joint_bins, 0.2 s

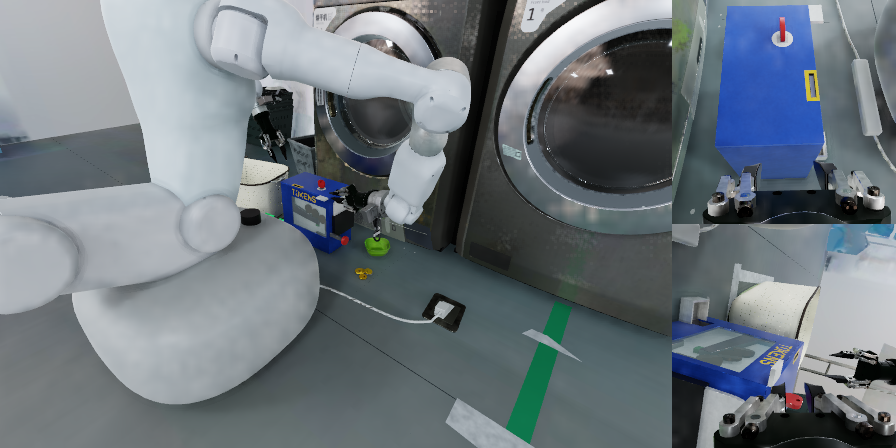R joints 5 36 -95 81 -59 9 54, 371 -81 272, 12 97 -22, -21 24 95, 18. L joints -29 -25 86 -87 -37 4 56, 447 256 311, 0 -50 -86, -100 0 0, 50. Camera -395 -740 728, 67 56 -49, 64 -77 0

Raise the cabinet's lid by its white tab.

99 136 134 116 156 119 148 50 128 128 128 128 128 128 128 133
